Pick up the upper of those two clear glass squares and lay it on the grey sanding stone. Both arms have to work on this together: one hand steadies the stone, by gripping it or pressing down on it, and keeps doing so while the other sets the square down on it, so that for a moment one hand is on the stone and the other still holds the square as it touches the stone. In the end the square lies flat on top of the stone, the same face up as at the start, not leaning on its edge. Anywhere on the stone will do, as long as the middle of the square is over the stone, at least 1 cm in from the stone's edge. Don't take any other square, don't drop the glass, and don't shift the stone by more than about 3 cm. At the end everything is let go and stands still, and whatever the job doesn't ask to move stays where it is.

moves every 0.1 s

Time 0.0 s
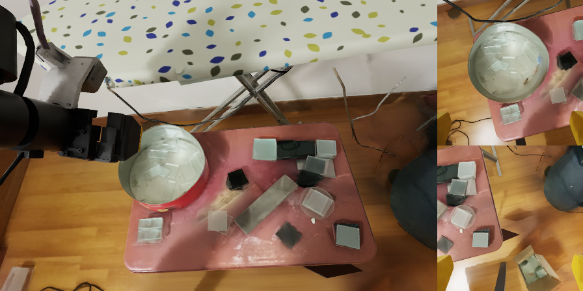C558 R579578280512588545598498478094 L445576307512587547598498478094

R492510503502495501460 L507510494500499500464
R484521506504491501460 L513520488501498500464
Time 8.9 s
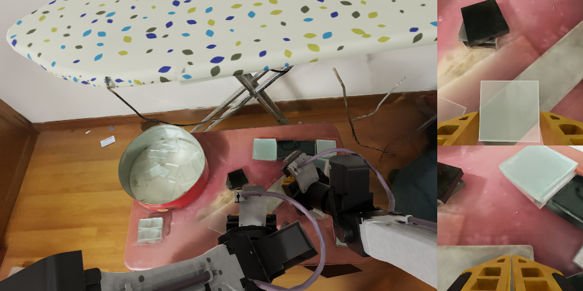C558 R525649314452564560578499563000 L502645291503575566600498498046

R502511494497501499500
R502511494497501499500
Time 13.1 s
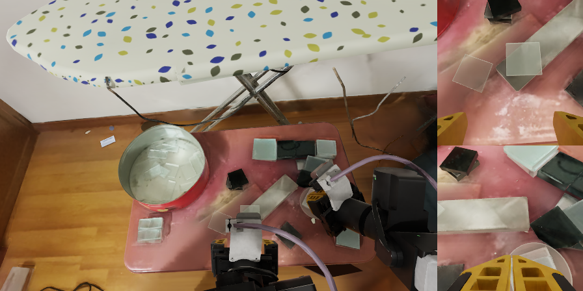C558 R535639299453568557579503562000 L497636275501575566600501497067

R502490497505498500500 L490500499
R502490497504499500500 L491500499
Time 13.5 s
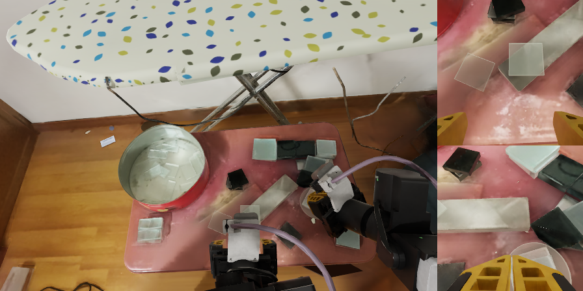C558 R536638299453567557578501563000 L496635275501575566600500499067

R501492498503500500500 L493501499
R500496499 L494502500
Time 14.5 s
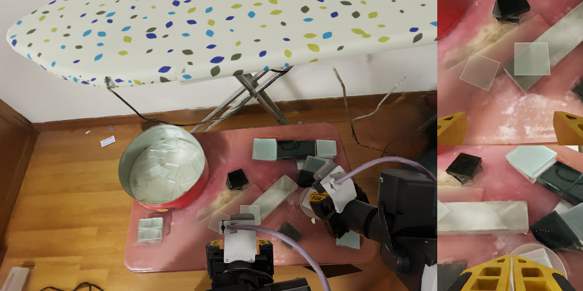C558 R536636299452565559578500563000 L495636275500575566600501499067

hold
hold
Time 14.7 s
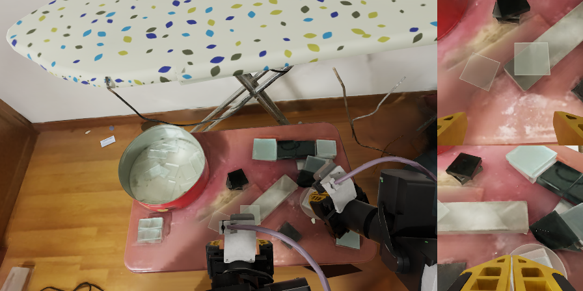C558 R536636299452565559578500563000 L495636275500575566600501499067

hold
hold
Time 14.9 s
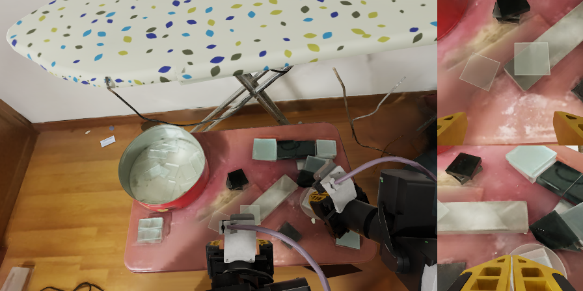C558 R536636299452566559578500563000 L495636275500575566600501499067

hold
hold
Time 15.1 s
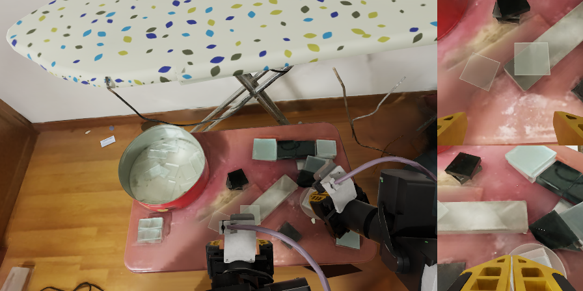C558 R536636299453566559578500563000 L495636275500575566600501499067

done
